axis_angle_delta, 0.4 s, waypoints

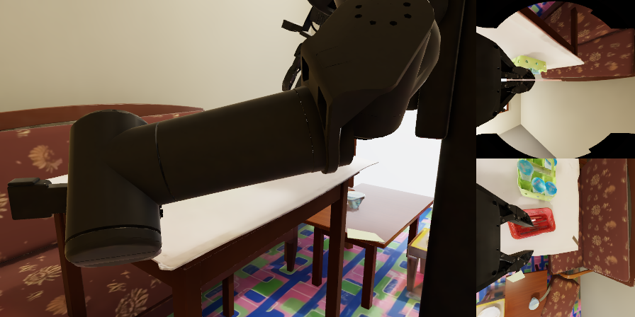R 381 -264 229, 47 -2 -88, -3 -100 1, 66. L 304 438 129, 84 -55 0, 0 -1 100, 5. Camera -240 762 272, 63 -74 -23, -77 -64 -1

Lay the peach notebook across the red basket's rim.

right position: 0.1 0.0 0.1; rotation: 0.32 -0.93 -0.21 0.1; gripper: 6.6
left position: 1.3 -15.4 3.1; rotation: -0.15 -0.08 0.99 1.0; gripper: 0.0
